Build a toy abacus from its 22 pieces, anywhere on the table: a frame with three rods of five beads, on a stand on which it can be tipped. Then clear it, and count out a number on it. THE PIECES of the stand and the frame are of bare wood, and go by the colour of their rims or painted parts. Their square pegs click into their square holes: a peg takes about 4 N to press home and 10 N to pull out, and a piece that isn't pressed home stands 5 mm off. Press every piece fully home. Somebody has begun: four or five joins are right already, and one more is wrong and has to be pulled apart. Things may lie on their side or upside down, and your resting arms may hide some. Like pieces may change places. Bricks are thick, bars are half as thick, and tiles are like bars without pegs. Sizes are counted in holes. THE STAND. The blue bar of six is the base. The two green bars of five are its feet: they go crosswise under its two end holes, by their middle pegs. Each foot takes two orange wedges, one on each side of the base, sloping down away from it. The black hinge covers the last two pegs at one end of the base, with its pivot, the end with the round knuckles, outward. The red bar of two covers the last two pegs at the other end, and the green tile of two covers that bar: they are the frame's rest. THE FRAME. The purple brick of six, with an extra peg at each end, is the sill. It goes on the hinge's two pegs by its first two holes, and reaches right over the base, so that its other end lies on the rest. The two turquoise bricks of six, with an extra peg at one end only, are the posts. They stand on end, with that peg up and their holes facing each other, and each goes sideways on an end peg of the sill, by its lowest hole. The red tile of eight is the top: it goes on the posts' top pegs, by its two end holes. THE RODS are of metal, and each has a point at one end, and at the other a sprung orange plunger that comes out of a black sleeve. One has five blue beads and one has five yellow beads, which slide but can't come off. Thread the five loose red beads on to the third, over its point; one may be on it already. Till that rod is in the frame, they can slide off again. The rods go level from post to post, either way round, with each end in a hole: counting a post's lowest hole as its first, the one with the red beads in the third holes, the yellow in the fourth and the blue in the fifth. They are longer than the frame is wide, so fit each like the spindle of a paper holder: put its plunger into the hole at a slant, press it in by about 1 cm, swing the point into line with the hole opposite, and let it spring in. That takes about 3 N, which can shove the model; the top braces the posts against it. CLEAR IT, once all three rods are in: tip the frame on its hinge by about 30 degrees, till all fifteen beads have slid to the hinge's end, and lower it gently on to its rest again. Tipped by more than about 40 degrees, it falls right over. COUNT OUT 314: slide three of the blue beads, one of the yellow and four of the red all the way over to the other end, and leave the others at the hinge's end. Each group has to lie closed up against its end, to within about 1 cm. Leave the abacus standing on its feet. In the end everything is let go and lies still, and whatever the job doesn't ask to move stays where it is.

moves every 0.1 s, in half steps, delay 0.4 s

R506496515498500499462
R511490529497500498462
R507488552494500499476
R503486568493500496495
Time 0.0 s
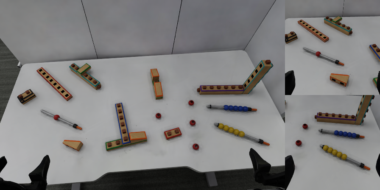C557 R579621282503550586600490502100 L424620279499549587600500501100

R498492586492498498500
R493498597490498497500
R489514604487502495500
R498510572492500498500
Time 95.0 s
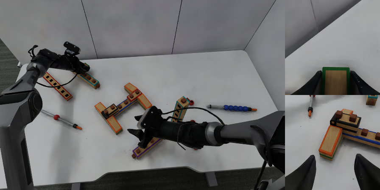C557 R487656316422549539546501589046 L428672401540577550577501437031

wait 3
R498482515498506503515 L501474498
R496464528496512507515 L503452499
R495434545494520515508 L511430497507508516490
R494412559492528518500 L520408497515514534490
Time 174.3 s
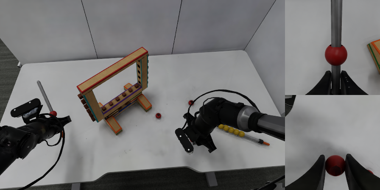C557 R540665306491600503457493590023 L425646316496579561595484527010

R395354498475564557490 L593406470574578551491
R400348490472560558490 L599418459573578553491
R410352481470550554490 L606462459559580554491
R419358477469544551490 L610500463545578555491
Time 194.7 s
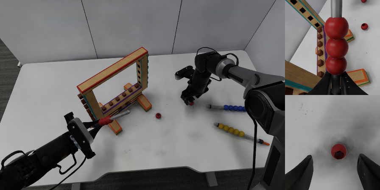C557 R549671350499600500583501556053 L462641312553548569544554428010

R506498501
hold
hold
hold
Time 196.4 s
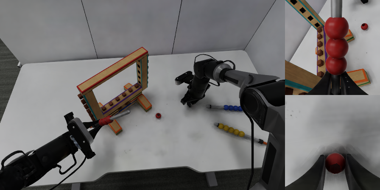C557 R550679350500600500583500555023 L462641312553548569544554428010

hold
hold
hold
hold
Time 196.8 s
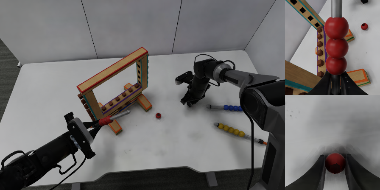C557 R550679350500600500584500555023 L462641312553548569544554428010

hold
R498476499
R495452497
R474422492503498506490
R455398486506498510490
R424380476512496520490
R399372464514494528490
R384368449513492535490
R380368437513492537490
R382372424511490538490
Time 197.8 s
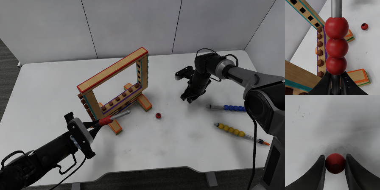C557 R547670351498600503583500556023 L462641312553548569544554428010

R384374416511490541490
R391376404509488542490
R398376396508486543490
R406378390505484544490
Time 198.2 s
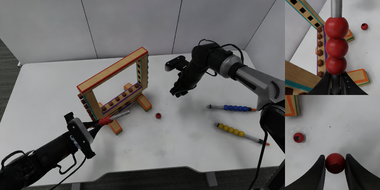C557 R530650345480597512580509560023 L462641312553548569544554428010

R413378386505484544490
R425386389504484541490
R435394392502486540490
R447410406501488535490
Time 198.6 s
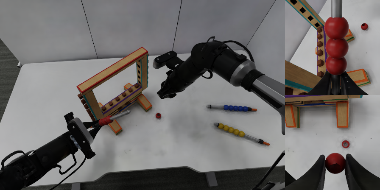C557 R513631331459590515572521566023 L462641312553548569544554428010

R457422414498488531490
R462452437499492522490
R465476457500494516490
R472492477499498511490
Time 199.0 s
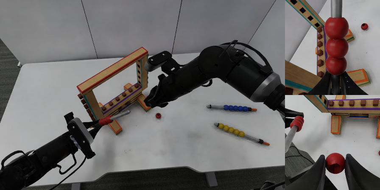C557 R501614315441579513560533573023 L462641312553548569544554428010

R478498485500498509490
R484498491499500506490
R486500492
R489498491
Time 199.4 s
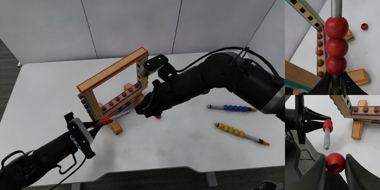C557 R495608307433573510553539575023 L462641312553548569544554428010

R493496492
R496494491
R496494491
R496494491
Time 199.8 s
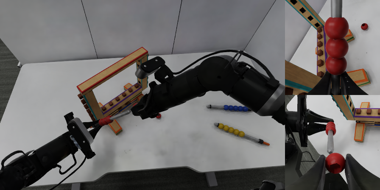C557 R493609307431572510553540575023 L462641312553548569544554428010

R496494491
R498494492
R498494495
R499494497
R501494498
R501494498
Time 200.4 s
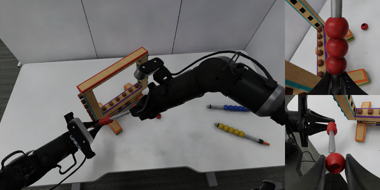C557 R492609306431572510553540575023 L462641312553548569544554428010

hold
hold
hold
hold
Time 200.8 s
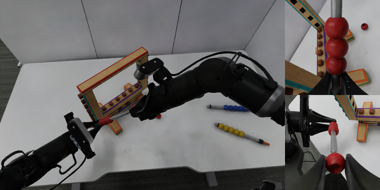C557 R492609306431571510552541575023 L462641312553548569544554428010

R497504501
R493508501
R493510501
R492512502
R492512502
R491514504
R491516504
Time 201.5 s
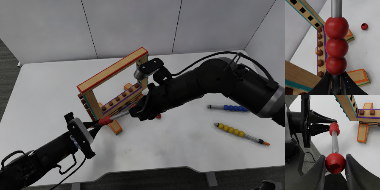C557 R492609305430571510552541575023 L462641312553548569544554428010

R491516504
R489518503
R487520502
R485522503
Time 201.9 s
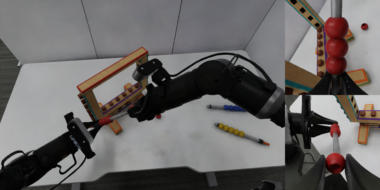C557 R491609305430571510552541575023 L462641312553548569544554428010

R484522505
R486520504
R485520503
R483520502
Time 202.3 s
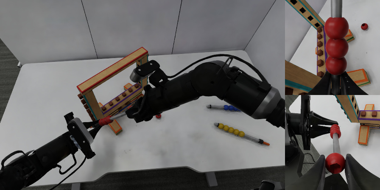C557 R489611305430571510552541575023 L462641312553548569544554428010

R483520502
R483518502
R483520502
R485518503
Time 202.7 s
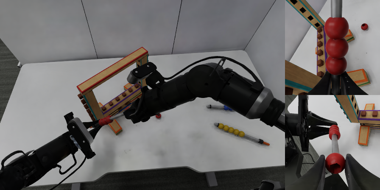C557 R488613306430571510552541575023 L462641312553548569545554428010

R488514500
R493510501
R495508502
R496506500
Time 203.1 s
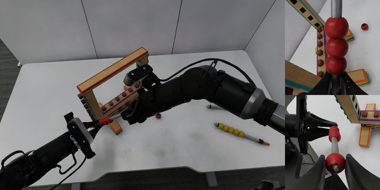C557 R486615306430571510552540575023 L462641312553548569545554428010

R496506500
R497506501
hold
hold
hold
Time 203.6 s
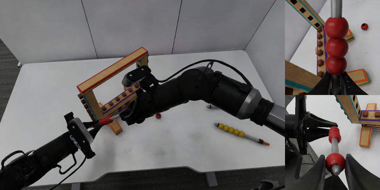C557 R485616306430571510552541575023 L462641312553548569544554428010

hold
R500500500501498498516
R500500500501498498516
R500500500500498500513
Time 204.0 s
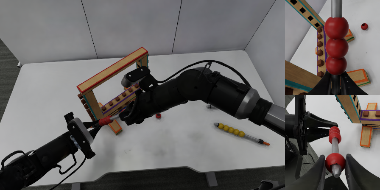C557 R484616306430571510553541575023 L462641312553548569544554428010

hold
hold
hold
R517482498
R534464496500502500500
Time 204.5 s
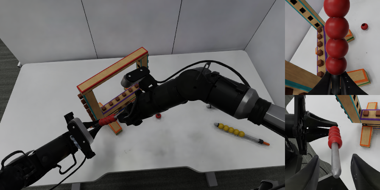C557 R484617306431571509552541575037 L462641312553548569544554428010

R567466494498504492500
R593472493500506484500
R613526504499508465500
R620574515499510449500
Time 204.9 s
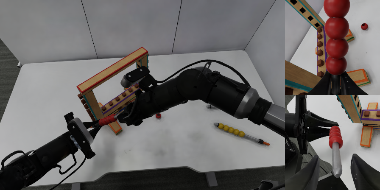C557 R485616306431571509552541575037 L462641312553548569544554428010

R600614543495512440516
R579630568492514436516
R549630588489512441508
R534624595488512447500
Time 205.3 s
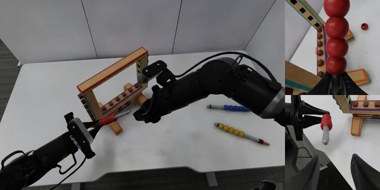C557 R498613306438578510556535575037 L462641312553548569544554428010

R524618592489510455500
R522618588489510459500
R524614576490510465500
R527610566491508467500
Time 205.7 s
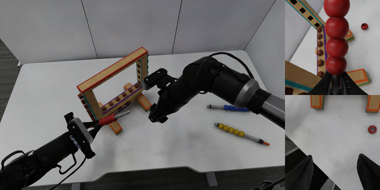C557 R508633316467594509569517571053 L462641312553548569544554428010

R526596551494506474500
R523584541496506479500
R520570525497506485500
R515558518499504490500
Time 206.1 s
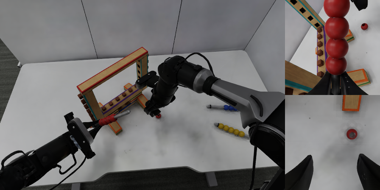C557 R510653329488599503573507568053 L462641312553548569544554428010

R511534513502504497500
R508516509
R509506508
R511504504
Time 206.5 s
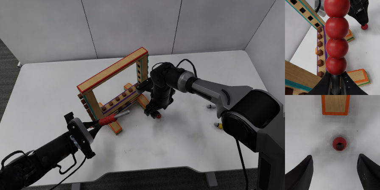C557 R512667334499600499574502567053 L462641312553548569544554428010

R511504504
R511504504
R510502503
R507500504
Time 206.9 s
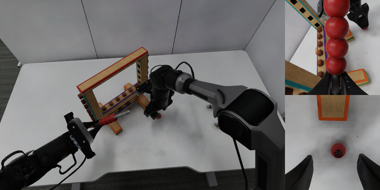C557 R512670335499600499575501567053 L462641312553548569544554428010

hold
hold
hold
hold
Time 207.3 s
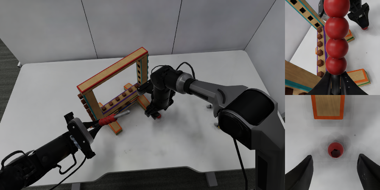C557 R513671335500600500575500566053 L462641312553548569544554428010

R498518499
R498538499
R497550501
R498556499
R500540500
R501522498
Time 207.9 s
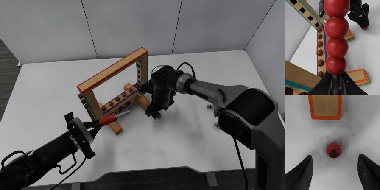C557 R513672335500600500576500565053 L462641312553548569544554428010

R501510498498498499460
R501506498498498499460
R501506498498498499462
R501506498498500499478
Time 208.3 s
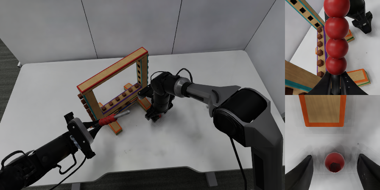C557 R513678335500600500576500565053 L462641312553548569544554428010

R501504498498500499478
R501504498498500499478
R501504498
R501504498
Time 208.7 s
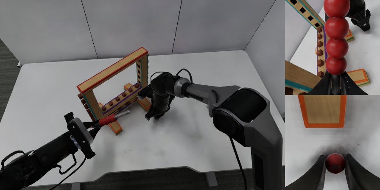C557 R513679335499600501576500565023 L462641312553548569544554428010

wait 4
R498476499
R497452496
R492418489502506505490
R487388481502514513490
R479362468505526524490
R472350452505538532490
R470348435502546540490
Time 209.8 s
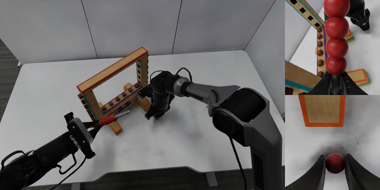C557 R513677335501600499576500565023 L462641312553548569544554428010

R471354422500550546490
R468358413495554550490
R467358412490556554490
R462356417484558557490
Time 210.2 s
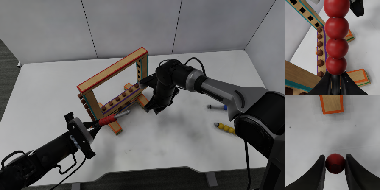C557 R511657332489599503584507553023 L462641312553548569544554428010

R456356423479560562490
R452362434475556561490
R452370443471552559490
R456388452472542553490
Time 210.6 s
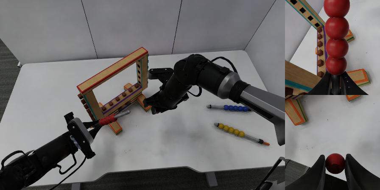C557 R508636319467594506592530525023 L462641312553548569544554428010

R459402459473536547490
R459438470481524533490
R459468479487516523490
R468488487495508513490
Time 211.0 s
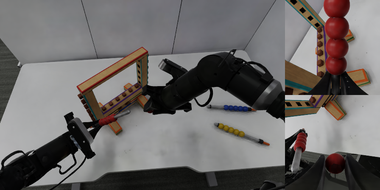C557 R501616310443582509581558490023 L462641312553548569544554428010

R475496491499504511490
R482498495501500507490
R484496496
R490492494
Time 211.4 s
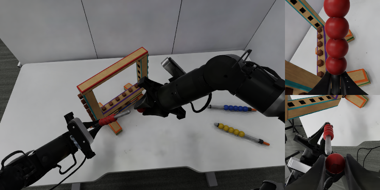C557 R495608306432573509569567473023 L462641312553548569544554428010

R492490493
R494488494
R495488493
R495488493
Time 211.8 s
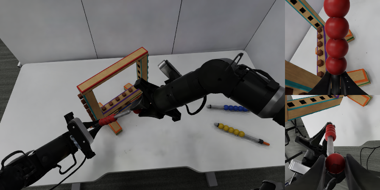C557 R493610306431572509568568471023 L462641312553548569544554428010

R495488493
R495488493
R497488496
R499490497
R501494498
R500496500
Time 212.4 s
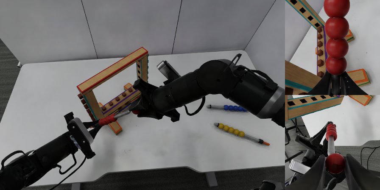C557 R492610306431572509567568472023 L462641312553548569544554428010

hold
hold
hold
R497502501
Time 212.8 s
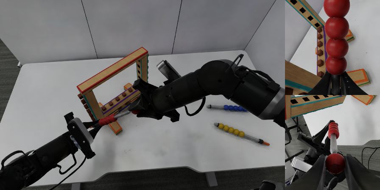C557 R492609305430571509566570472023 L462641312553548569544554428010

R494502503
R493506505
R491510504
R490512506
R491514504
R491514504
R490516501
R487518502
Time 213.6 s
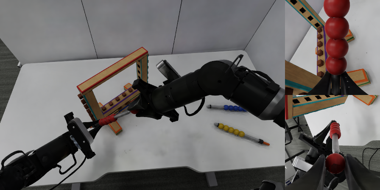C557 R491609306429570510566570473023 L462641312553548569544554428010

R487520502
R486522504
R486524504
R486524504
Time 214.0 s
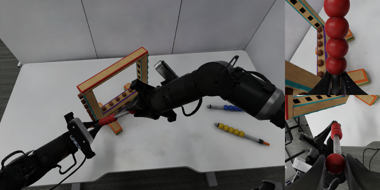C557 R490609306429570510566571473023 L462641312553548569544554428010

R485526503
R483528502 L505496498
R500500500500500500490 L506496497
R500500500 L508494498
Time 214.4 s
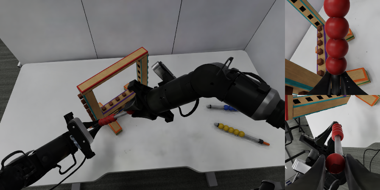C557 R488610306429569511565571474023 L461641312553549570545554428010

L508494498
R498504499 L505496498
R498506499 L505496498
R497508501 L505496498
